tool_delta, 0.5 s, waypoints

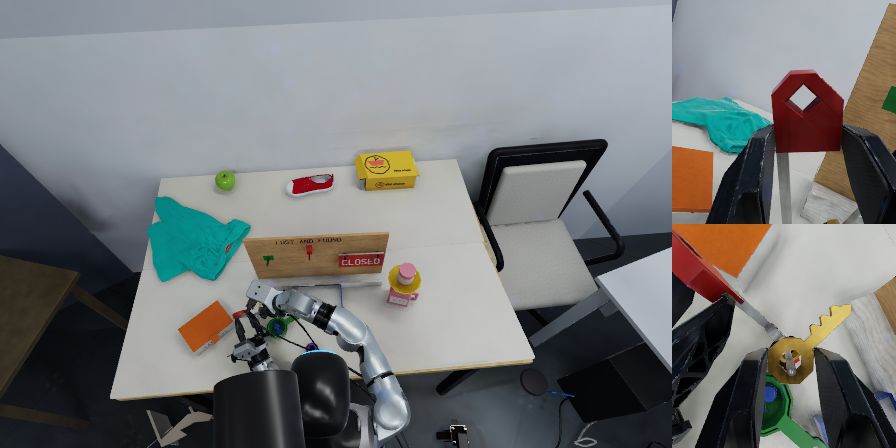R -217 1043 400, -59 77 24, 34 -4 94, 27. L -270 1044 365, -43 -33 84, 88 -36 31, 36. Camera 1177, -1 84 55, 100 1 0

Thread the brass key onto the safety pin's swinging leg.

R499499501500499500511 L500500500500500500489
